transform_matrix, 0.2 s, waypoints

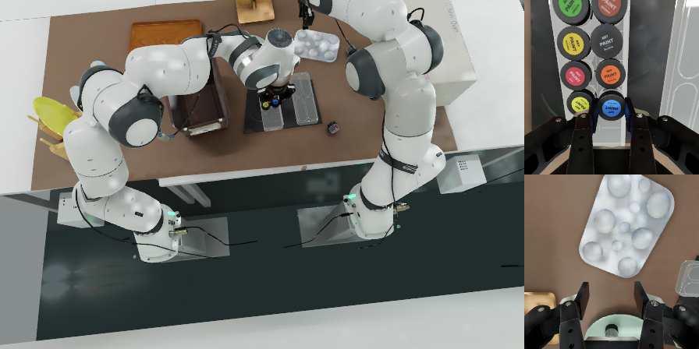R 670 -231 125, 0 0 -100, -100 -8 0, 57. L 376 -91 52, 0 0 -100, 3 -100 0, 34. Camera -209 7 1086, 28 -2 -96, -10 -99 -1
right matrix: 0.079 -0.997 -0.003 0.670 -0.997 -0.079 -0.001 -0.231 0.000 0.003 -1.000 0.125; gripper: 0.057
left matrix: 0.999 0.033 0.002 0.376 0.033 -0.999 0.003 -0.091 0.002 -0.003 -1.000 0.052; gripper: 0.034

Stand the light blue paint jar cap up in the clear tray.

left matrix: 0.999 0.036 0.004 0.376 0.036 -0.999 -0.001 -0.090 0.004 0.002 -1.000 0.052; gripper: 0.000
